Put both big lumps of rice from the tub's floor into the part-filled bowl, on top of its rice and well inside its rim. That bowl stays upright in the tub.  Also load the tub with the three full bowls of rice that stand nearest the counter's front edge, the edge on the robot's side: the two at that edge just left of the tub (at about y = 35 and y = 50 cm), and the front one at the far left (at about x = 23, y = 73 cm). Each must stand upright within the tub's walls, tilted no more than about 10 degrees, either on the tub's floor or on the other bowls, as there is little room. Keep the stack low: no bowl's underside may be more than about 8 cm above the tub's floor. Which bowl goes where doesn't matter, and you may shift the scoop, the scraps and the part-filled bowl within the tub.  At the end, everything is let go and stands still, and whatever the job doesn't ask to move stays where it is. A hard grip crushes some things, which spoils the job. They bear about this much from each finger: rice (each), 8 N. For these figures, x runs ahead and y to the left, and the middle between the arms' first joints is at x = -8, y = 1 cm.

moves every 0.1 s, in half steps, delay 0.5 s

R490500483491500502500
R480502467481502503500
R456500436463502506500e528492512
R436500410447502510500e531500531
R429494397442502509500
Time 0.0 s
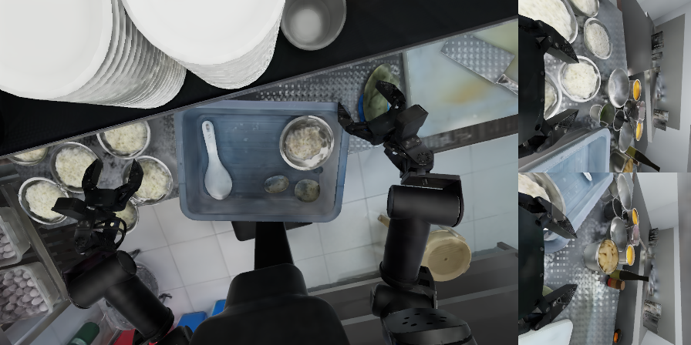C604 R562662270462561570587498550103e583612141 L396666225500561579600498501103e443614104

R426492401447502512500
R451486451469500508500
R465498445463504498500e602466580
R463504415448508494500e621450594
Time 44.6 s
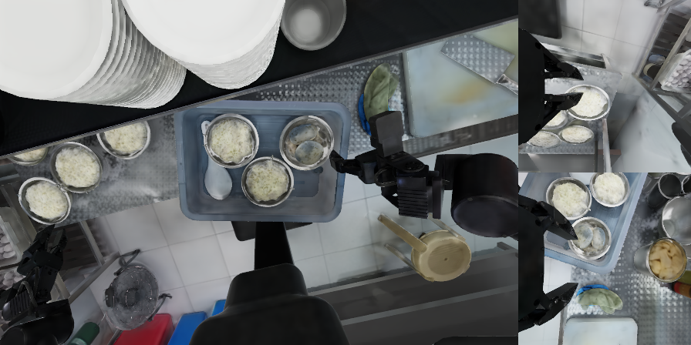C604 R562656232493598518594500533099e629544192 L326677158464586537464450579030e403575087

L486526519
L489526518
L489526518
L492520514
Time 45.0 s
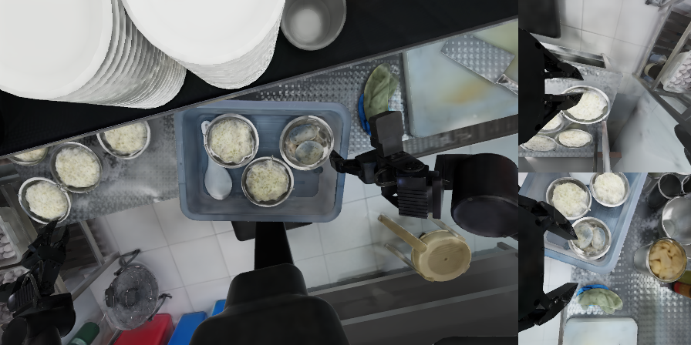C604 R562656232493598518594500533099e629544192 L324683160464586537464451579030e400578091

L492512512
L495504509502500501471
L498500506502500501471
L501500502500500500480
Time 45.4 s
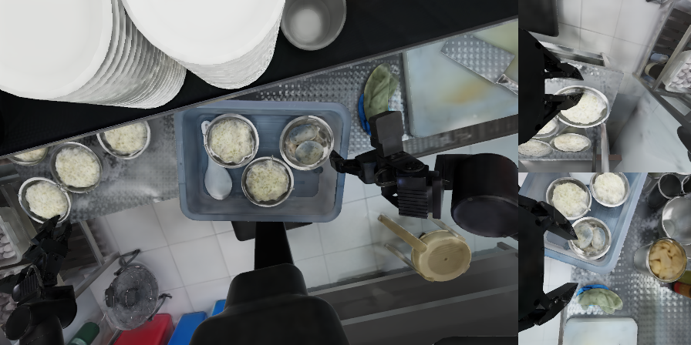C604 R562656232493598518594500533099e629544192 L322688162464586537464451579030e398580095

L504504499499500498490
L504502499501500498490
L502502499500502500490
L502494501
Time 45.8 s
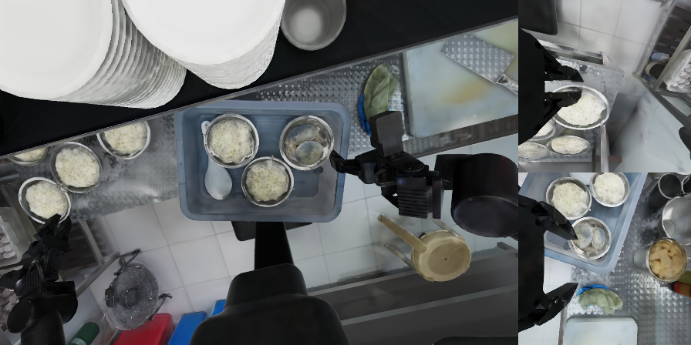C604 R562656232493598518594500533099e629544192 L320689164463585538464450579011e397581097

L502484499
L502454499
L498426501
L496398501
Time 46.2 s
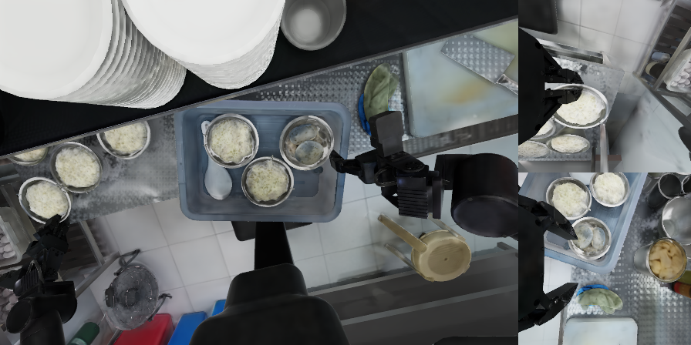C604 R562656232493598518594500533099e629544192 L320689164464585538464450579011e397581096

L502388492e539470451
L508412488e538482459
L503438490
L499466498
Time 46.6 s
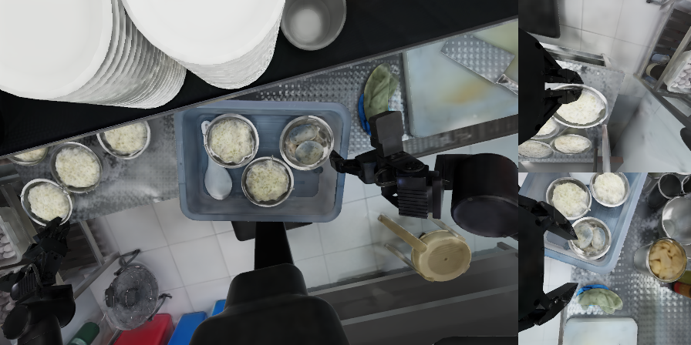C604 R562656232493598518594500533099e629544192 L323683163465586537464452580011e399578092

L495482503
L494488507
L492488508
L492488508
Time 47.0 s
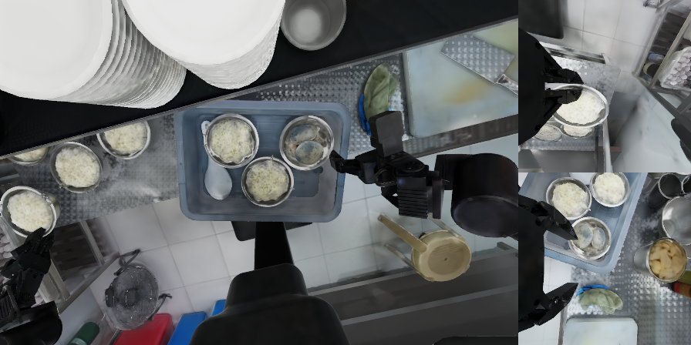C604 R562656232493598518594500533099e629544192 L325667160465586537464451580011e404573086

L492488508
L494492507
L495496503
L497496503
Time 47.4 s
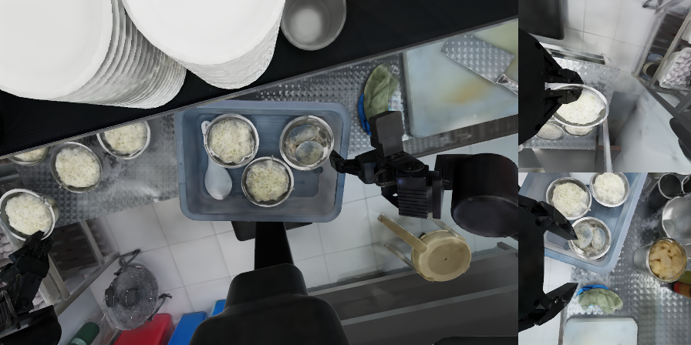C604 R562656232493598518594500533099e629544192 L325666160465586537464451580011e405573084

L498498501
hold
hold
hold
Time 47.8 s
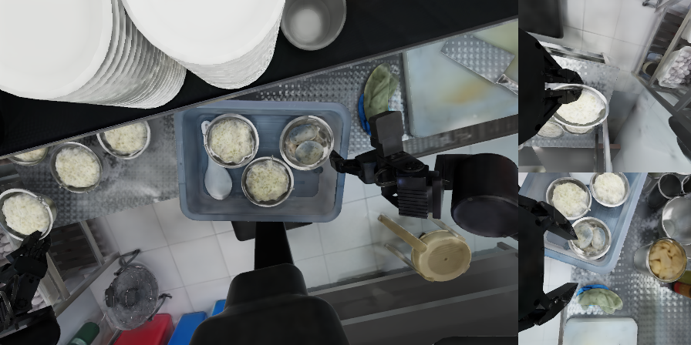C604 R562656232493598518594500533099e629544192 L325665161464586538464450579011e405573084

L514498508500504500490
L531494515500508500490
L568490531500518500490
L595488539498524499490
L613486548499530498490
L620486548499532498490
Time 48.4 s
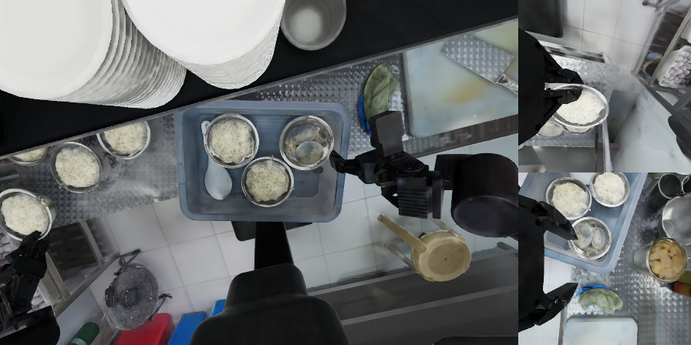C604 R562656232493598518594500533099e629544192 L326665162464585539466450579011e406572084

L620488548499530498490e527498485
L620488548499530498490e524504488
L619486552501530498490
L620482554500532500490
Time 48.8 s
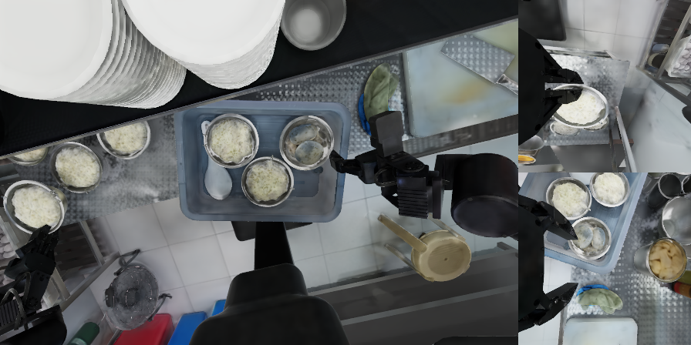C604 R562656232493598518594500533099e629544192 L341662170470585544478450584011e409571081

L623486551499532498490
L623486551501532498490
L622484553500532500490
L624484553499532498490
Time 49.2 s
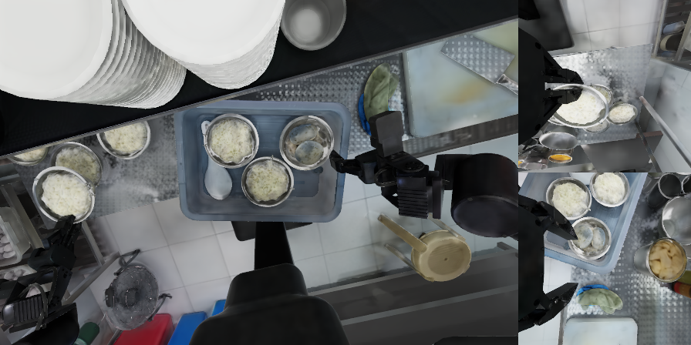C604 R562656232493598518594500533099e629544192 L364658181480585549497450586011e412570079

L624486555501532498490
L622486555501532498490e475532530
L625490551501532498490e471540536
L624490555502532499490
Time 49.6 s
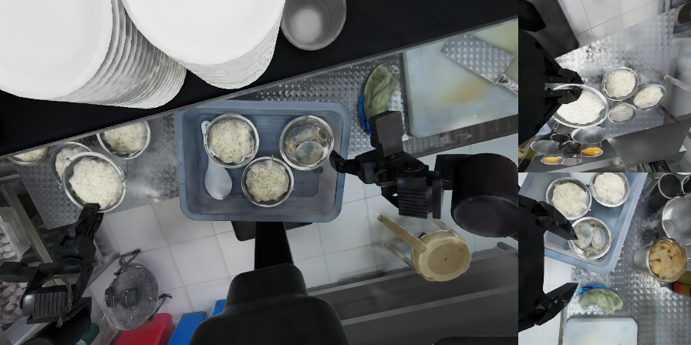C604 R562656232493598518594500533099e629544192 L387655191491585551516451585011e411570080

L629492552502532499490
L629492550502534499490
L629492550502534499490
L625492551502532499490
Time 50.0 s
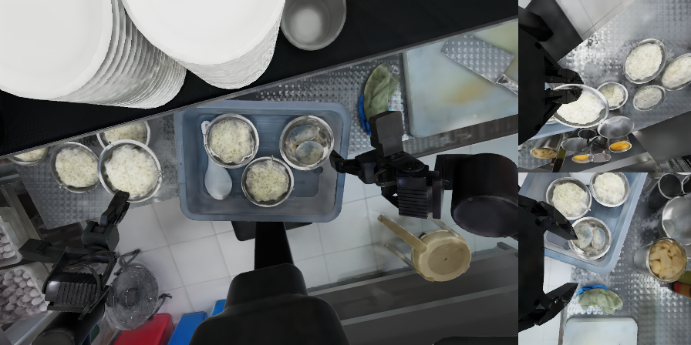C604 R562656232493598518594500533099e629544192 L414653202504586551536451580011e404576088

L622502548504526499490e516592577
L616512547504518499490e549604563
L606528538503510497490
L593536532503506497490
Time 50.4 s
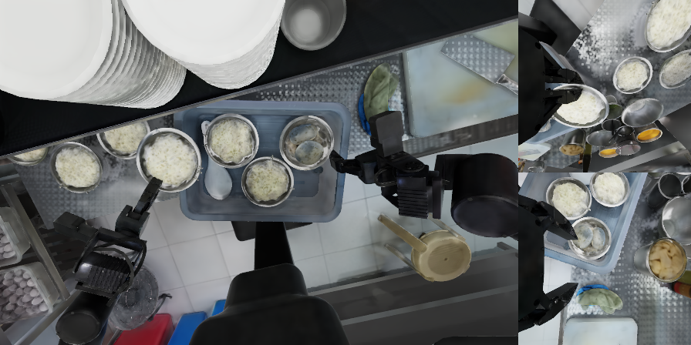C604 R562656232493598518594500533099e629544192 L435653210514586549550451572011e399585098

L562544515
L542544507
L520538501
L513532497
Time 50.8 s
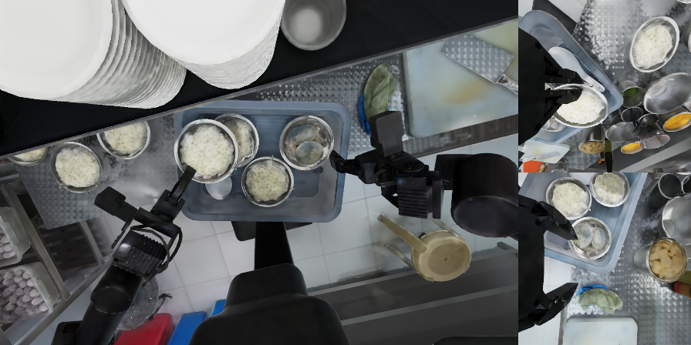C604 R562656232493598518594500533099e629544192 L457657217520586547560451564011e402599110

L511518499
L509512496
L507508496
L506506493
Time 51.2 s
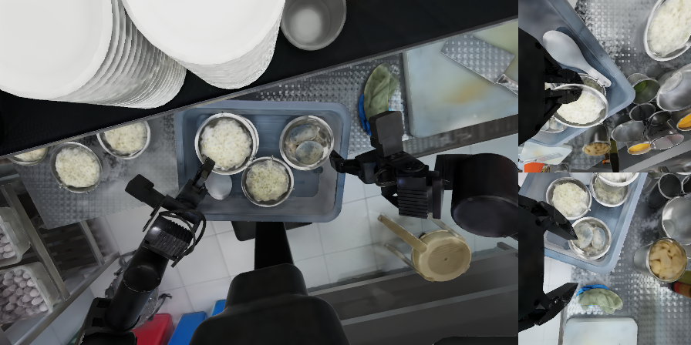C604 R562656232493598518594500533099e629544192 L464666220521586547560451563011e409607114

L506506493
L506506493
L506506493
L506506493
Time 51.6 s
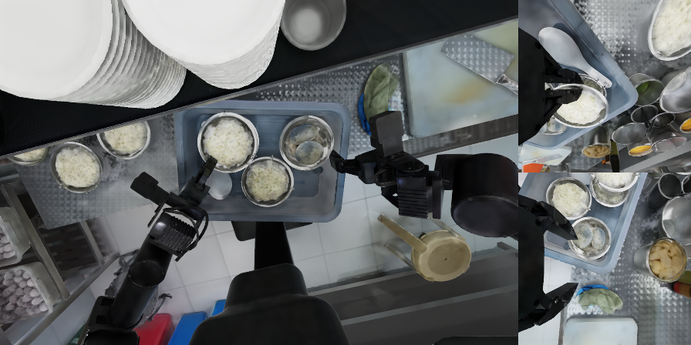C604 R562656232493598518594500533099e629544192 L464668220521585548559450563011e410608114

L506504493
L504504493
L504504495
L502504494
L501502496
L501502496
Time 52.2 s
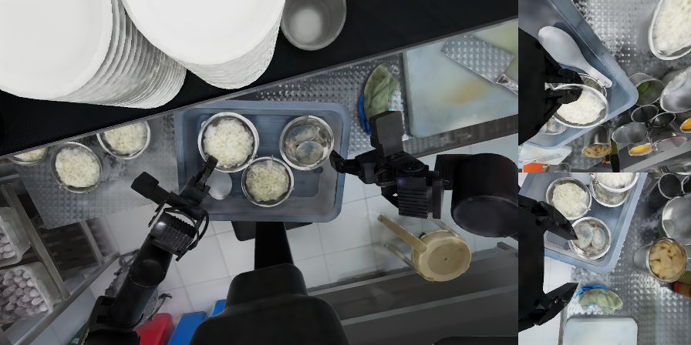C604 R562656232493598518594500533099e629544192 L465669220521585548559450563011e410608114

L501502496
L501502496500500500514
L501502498500500500510
L501502498500500500508
L496496505
L496496505
L496496505
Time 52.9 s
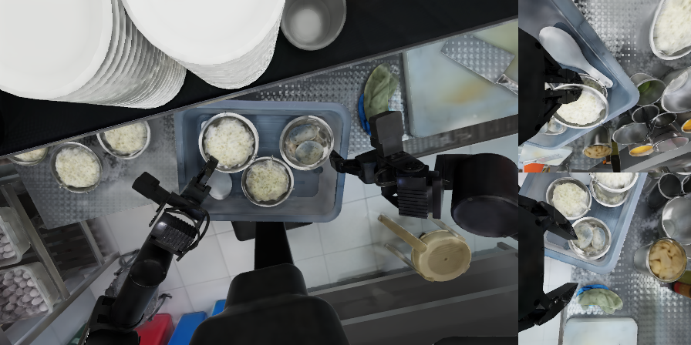C604 R562656232493598518594500533099e629544192 L465669220521585548560450563012e410608114

L499496504
L497488497
L494478490
L481462472
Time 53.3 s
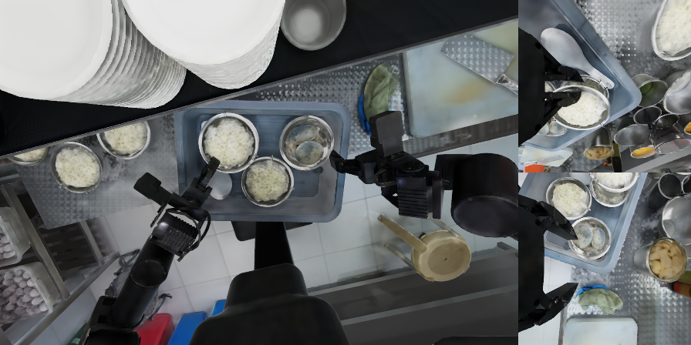C604 R562656232493598518594500533099e629544192 L465670219521586547560450563020e410608113

L469448460
L447448446
L432452438
L441470444
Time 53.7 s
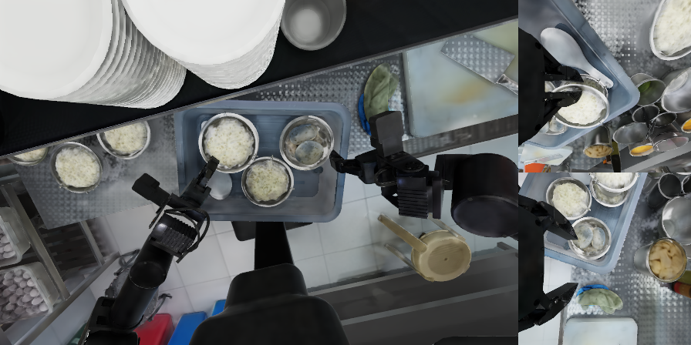C604 R562656232493598518594500533099e629544192 L464666218522585548559450563020e407604111

L460484456e469426469
L483498472e491466479
L495502486
L502502494
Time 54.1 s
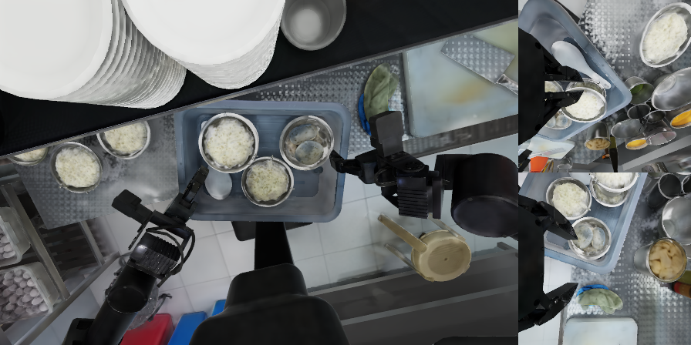C604 R562656232493598518594500533099e629544192 L454655210522584549559449562020e399592105

hold
hold
hold
hold
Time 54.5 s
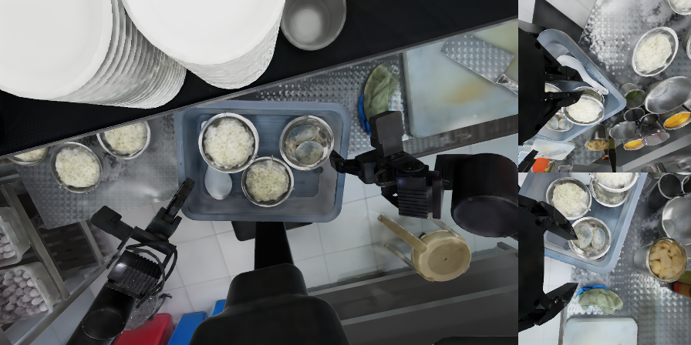C604 R562656232493598518594500533099e629544192 L450654205521585548560450563020e394583102

hold
hold
hold
hold
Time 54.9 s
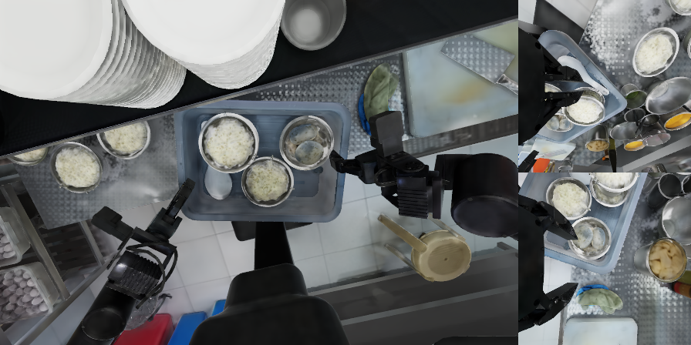C604 R562656232493598518594500533099e629544192 L450654205521585548560450563020e394583101

hold
hold
hold
hold
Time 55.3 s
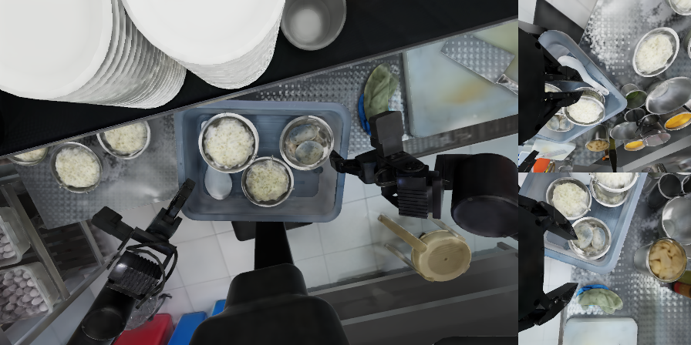C604 R562656232493598518594500533099e629544192 L450654205521585548560450563020e394583101

done
